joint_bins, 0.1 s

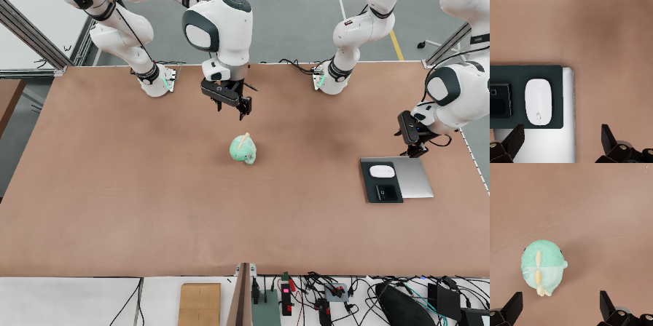R joints 17 17 44 -95 -27 106 94, 407 -40 317, 20 -12 -97, -44 -90 2, 90. L joints 16 -2 -1 -134 2 132 104, 481 667 194, -2 2 -100, -100 0 2, 89. Camera 824 28 935, -34 -2 -94, 0 100 -2

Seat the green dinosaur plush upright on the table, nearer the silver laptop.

done
